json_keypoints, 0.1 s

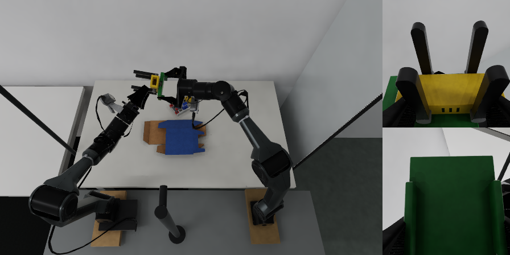R 362 85 361, 26 92 -31, -90 11 -42, 80. L 331 145 368, 75 -58 32, -47 -13 87, 68. Camera -160 -27 1014, 48 1 -88, 3 -100 0
{"right": {"points": [331.0, -24.6, 398.2, 406.7, 79.8, 381.9, 316.9, 90.8, 340.0]}, "left": {"points": [240.9, 214.7, 329.8, 310.2, 139.9, 406.7, 351.5, 150.8, 330.3]}}

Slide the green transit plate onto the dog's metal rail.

{"right": {"points": [340.2, -20.5, 380.5, 410.7, 83.9, 358.1, 330.4, 92.8, 321.8]}, "left": {"points": [245.0, 215.9, 319.1, 324.2, 143.0, 380.1, 350.7, 151.9, 326.7]}}
